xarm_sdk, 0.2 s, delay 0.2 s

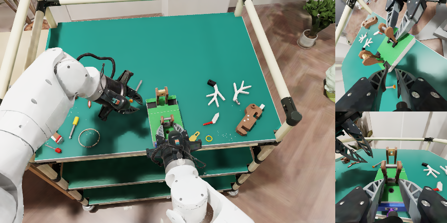R 535 -28 68, 92 10 -37, 11 -99 0, 34. L 598 57 92, 13 -56 -82, -65 58 -50, 19. Camera 179 6 746, 51 -5 -86, -9 -100 1
right.set_servo_cartesian([534.9, -28.4, 67.8, -179.5, -68.3, 5.9])
right.set_gripper_position(336)
left.set_servo_cartesian([598.4, 56.6, 92.0, -148.8, -16.8, -141.8])
left.set_gripper_position(191)

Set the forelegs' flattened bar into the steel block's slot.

right.set_servo_cartesian([540.1, -28.2, 70.1, -179.0, -53.4, 5.5])
right.set_gripper_position(0)
left.set_servo_cartesian([598.4, 56.6, 92.0, -148.9, -16.7, -141.8])
left.set_gripper_position(199)
